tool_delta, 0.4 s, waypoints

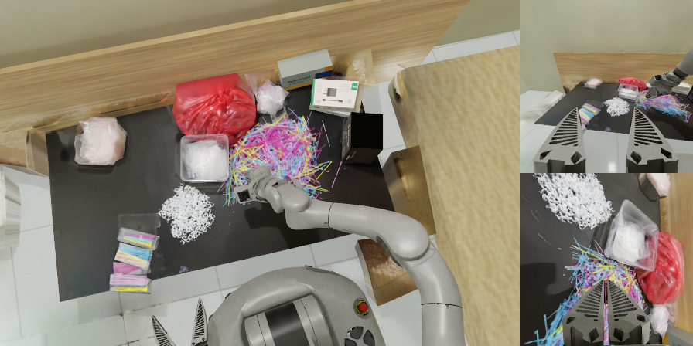R -34 1370 319, -31 88 37, -28 -45 85, 4. L -217 1178 -96, -31 38 87, 94 0 33, 119. Camera 1416, 0 97 23, 100 0 0

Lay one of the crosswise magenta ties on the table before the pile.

R507516471500500500498
